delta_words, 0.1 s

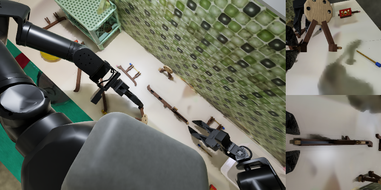R 258 810 -33, -53 71 47, 67 0 74, 29. L -9 742 69, 67 53 -52, -32 84 45, 5. Camera 851, 0 99 15, 100 0 0

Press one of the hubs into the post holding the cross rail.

R tipaway 0 open 1 L right 28 up 11 away 10 tipaway 13 cw 10 tipright 11 close 5
